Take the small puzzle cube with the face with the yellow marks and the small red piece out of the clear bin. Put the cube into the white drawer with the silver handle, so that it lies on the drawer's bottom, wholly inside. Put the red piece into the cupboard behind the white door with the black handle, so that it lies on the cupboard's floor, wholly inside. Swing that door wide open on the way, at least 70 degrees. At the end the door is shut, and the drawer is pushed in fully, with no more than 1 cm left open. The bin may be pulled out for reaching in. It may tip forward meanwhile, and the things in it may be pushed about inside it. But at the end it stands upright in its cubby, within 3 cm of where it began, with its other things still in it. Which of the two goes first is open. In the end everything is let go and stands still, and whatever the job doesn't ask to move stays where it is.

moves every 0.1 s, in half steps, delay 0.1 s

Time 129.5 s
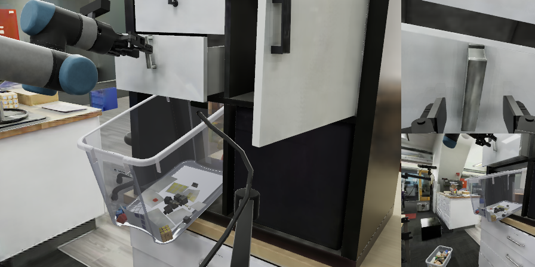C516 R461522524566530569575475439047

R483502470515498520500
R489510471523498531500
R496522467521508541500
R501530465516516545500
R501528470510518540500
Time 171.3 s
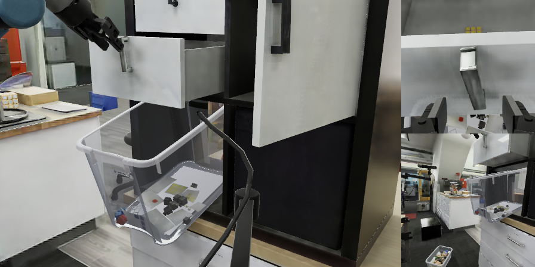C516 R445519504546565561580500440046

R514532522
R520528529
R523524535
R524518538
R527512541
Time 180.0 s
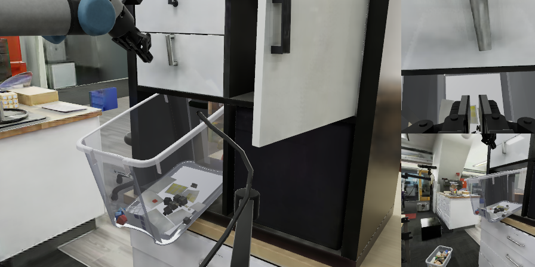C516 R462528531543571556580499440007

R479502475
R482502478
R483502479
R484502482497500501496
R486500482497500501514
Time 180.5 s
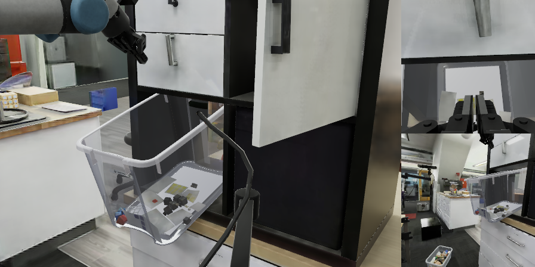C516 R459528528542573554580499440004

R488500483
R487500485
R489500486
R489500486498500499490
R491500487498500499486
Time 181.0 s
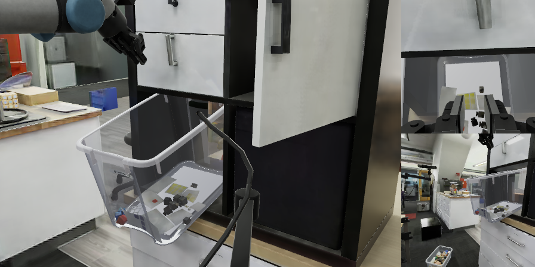C516 R458528526542573554580499440018

R490500489497500501486
R492500489497500501486
R492500489
R492498489
R492498489
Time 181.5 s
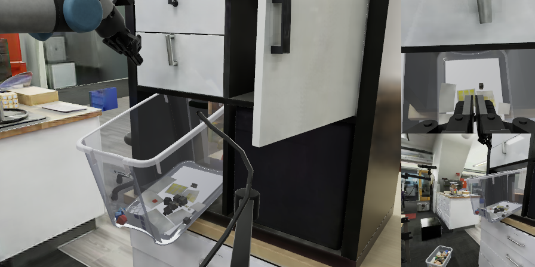C516 R457529525541574553580498440004

R492498489
R492500489
R492500489
R492500489
R493498490
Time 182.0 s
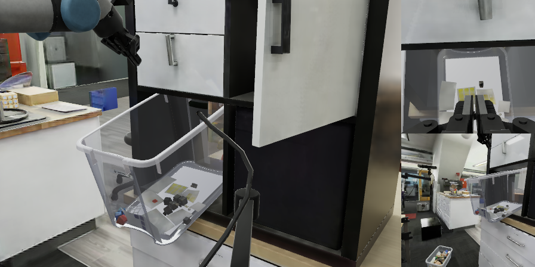C516 R456529524541574552580498440004

R495498491
R496498494
R496498494
R498498495
R498498495
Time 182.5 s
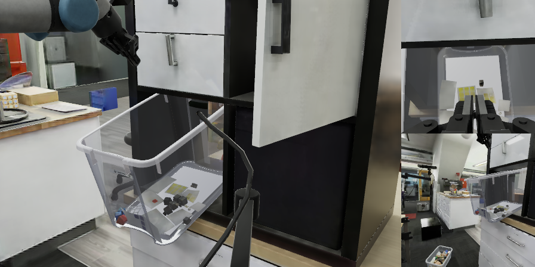C516 R455529523541574552580498440004

hold
hold
hold
hold
hold
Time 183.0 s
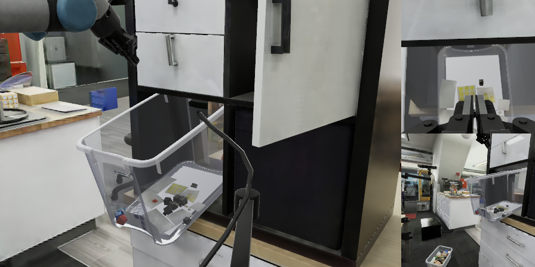C516 R455529523541574553580498440004

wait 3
R501506503499502502496
R503520508498506508514
R504540515499512517500
R502566523500520529500
R502594529499528539500
R500622538499536550491
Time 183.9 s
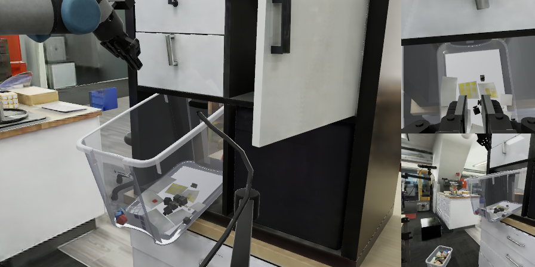C516 R456533524539577550577502436016

R497646540496544560486
R492668545493552567486
R486684544490560573486
R480696542487566575500
R473706538482572576500
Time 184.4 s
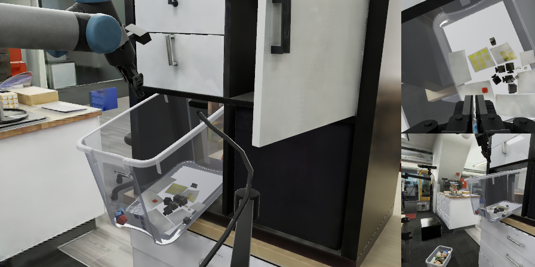C516 R456555529525588541556522420004

R465710532478576576500
R459710525472580573500
R453708520469582571496
R448700513464582567514
R446690508462580562500
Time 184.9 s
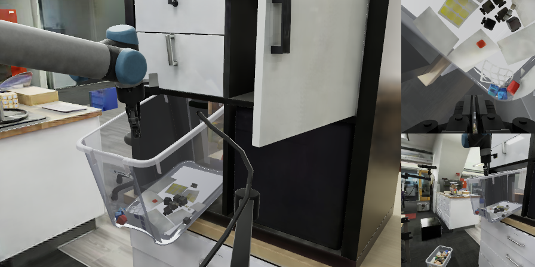C516 R452586533502597525510525404004

R444676502461576555500
R445660499460570548500
R446640497463562540491
R452618495466554535486
R458594496472542527486
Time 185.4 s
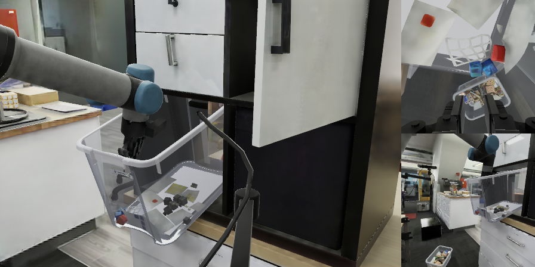C516 R444611533481598509468503405018

R469568496478530518486
R478544499485520513500
R484526501492510507500
R490514502496506505500
R492508503
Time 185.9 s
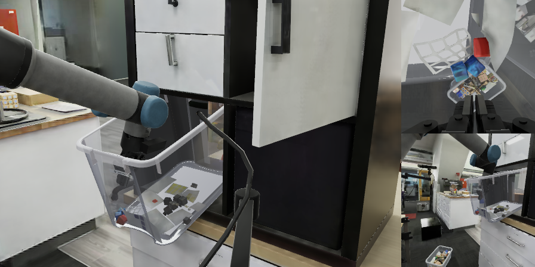C516 R441621532473596503454489412004

R494504504
R494504504
R494502504
R495502502
hold
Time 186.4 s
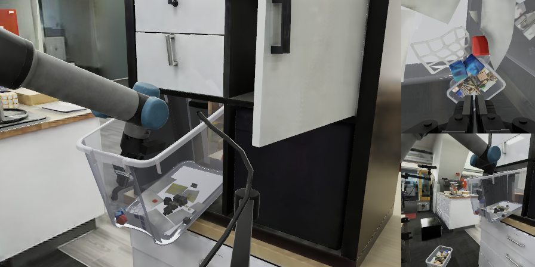C516 R440621533472596502453488413004

hold
hold
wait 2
R496510498497502501496
R493522497493504501496
R487532494490508502496
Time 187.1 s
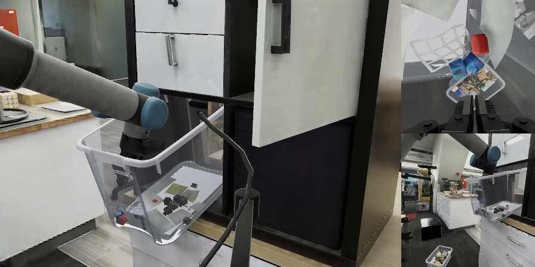C516 R439622533472596502453488413004

R484540492488510503496
R486538493489510504500
R485540491489510504500
R483542490488510503500
R481544489487510505499
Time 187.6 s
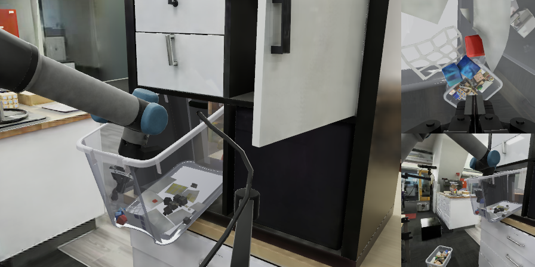C516 R438627532470595499449483416001

R481548489487510505499
R482542492488510503499
R483542490489508499499
R485542489490508498499
R486542487492508494499
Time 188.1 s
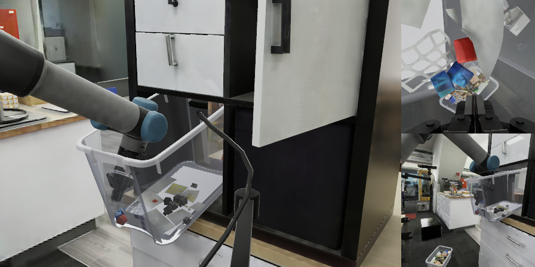C516 R435633531469595495445477419001

R490536489494506495499
R499528484492506489499
R508522482488506488499
R516516481485506484499
R517512483487506485499
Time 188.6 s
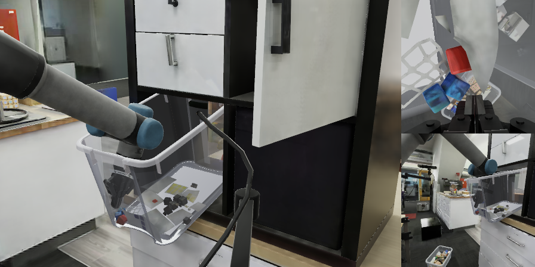C516 R434637529472596492442476422001

R517508483487504485499
R518506486488504488499
R518504486488504488499
R519502489488504488499
R519500489490504489499
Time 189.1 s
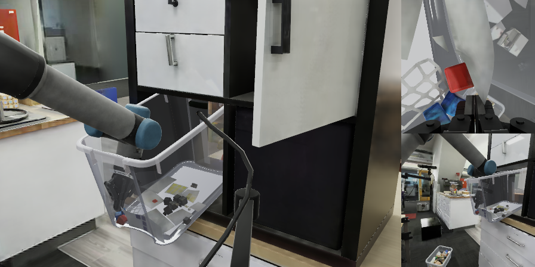C516 R437638527479597486438475425001

R518500491490504489499
R511502494493502492514
R507504499495500496514
R503504504498500499514
R499504506499500502514
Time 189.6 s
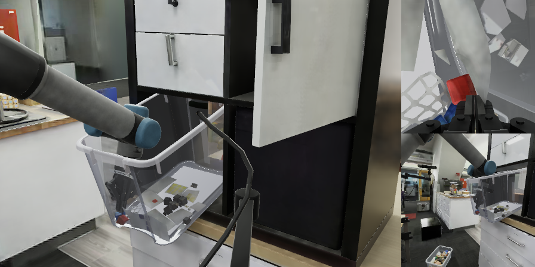C516 R438639526483597482436475427007

R499504506
R499504506499500502516
R497506505499500502516
R497506505499500502516
R497506507499500502516
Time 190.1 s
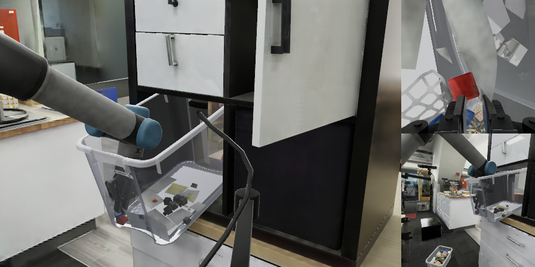C516 R438639527482597481436474427021

R497506507
R497504507
R499504506
R500504504
R500506504
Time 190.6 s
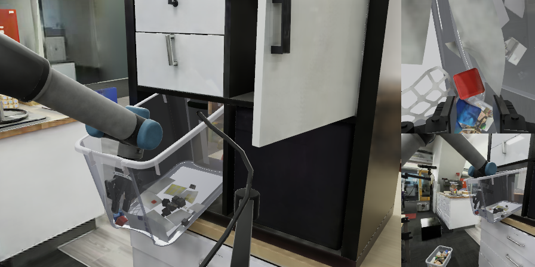C516 R438640527481596481436474427031

R501506503
R501504503
R501504503
hold
hold
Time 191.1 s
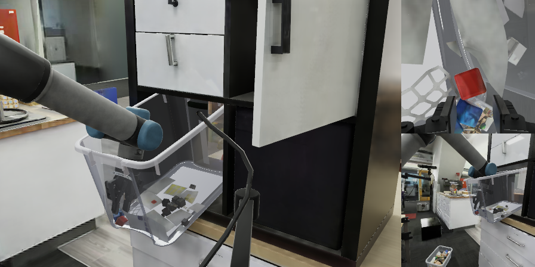C516 R438641528481596481436473428031

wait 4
R501504494497510496500
R503510488496522494500
R503510488496522494500
R501508487496518494500
R502504490497512496500
R503504493499506497500
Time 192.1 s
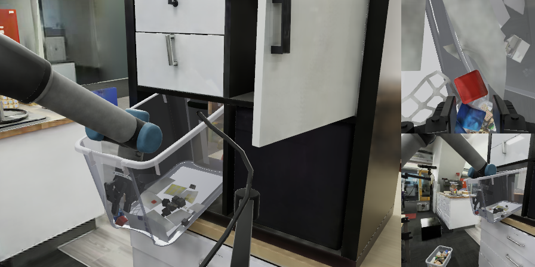C516 R438642527482597481430474433031

R505506494
R504508495
R504510495
R504510495
R503508493
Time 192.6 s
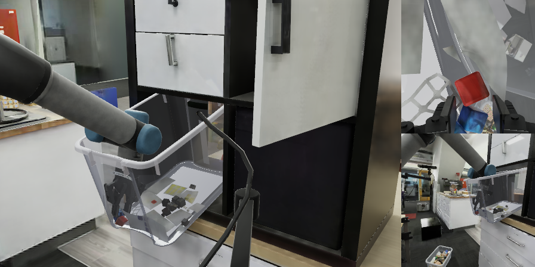C516 R438643527483597482429475434031

R504506495
R507506499
R511504501
R514502504
R513500501
